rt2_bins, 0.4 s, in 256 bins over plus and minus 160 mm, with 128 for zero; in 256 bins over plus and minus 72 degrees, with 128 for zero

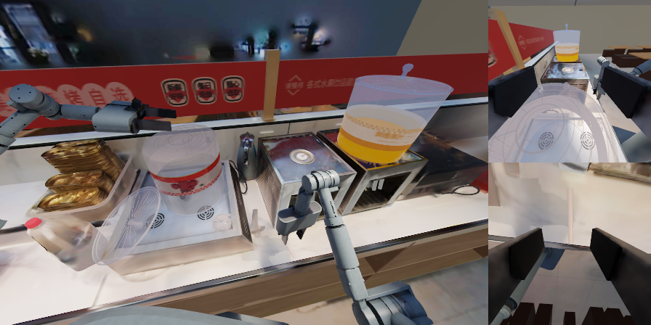R 437 -125 104, 0 -1 -100, 46 -89 1, 62. L 541 327 536, 31 -93 -17, -95 -32 -1, 88. Base. Head 9 38. Camera 70 9 756, 78 12 -61, 15 -99 -1

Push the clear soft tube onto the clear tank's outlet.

0 133 126 100 128 128 128 112 128 128 128 128 128 128 1 128 128 128 128 128
